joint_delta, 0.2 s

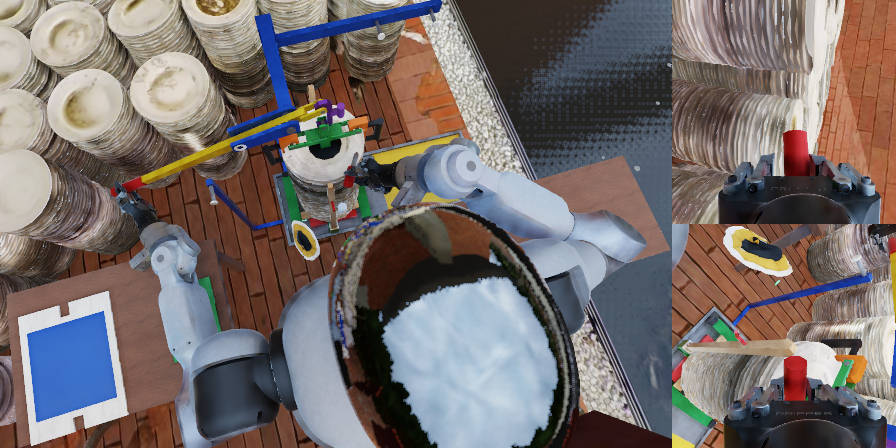R joints -53 39 5 139 -37 -10 -67, 346 -65 630, 43 49 -76, 58 50 64, 24. L joints 74 -66 -39 -94 -130 -21 -3, 524 516 527, 87 42 -25, 15 26 95, 38. Camera 50 58 1474, 22 -6 -97, -28 -96 0

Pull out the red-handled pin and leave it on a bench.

R475456532503534483510476 L511501506502494503481496
